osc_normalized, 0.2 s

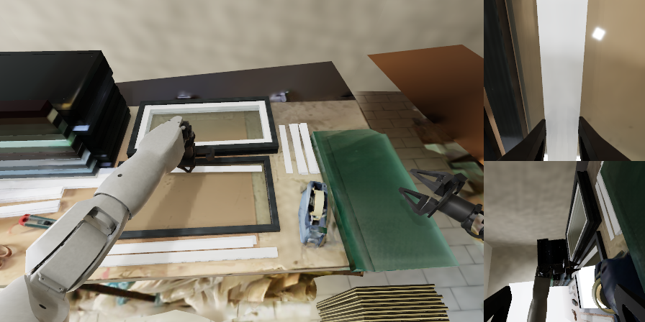R 513 -423 221, 74 65 -15, -11 -10 -99, 86. L 683 261 41, -1 4 -100, -100 -5 0, 27. Base. Head 0 54. Camera 159 60 808, 59 -1 -81, 0 -100 1

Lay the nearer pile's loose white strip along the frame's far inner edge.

[0.000, 0.000, 0.000, 0.000, 0.000, 0.000, -0.91, 0.010, -0.028, -0.041, -0.004, 0.003, 0.007, 0.52, 0.000, 0.000, 0.000, 0.000, 0.000]
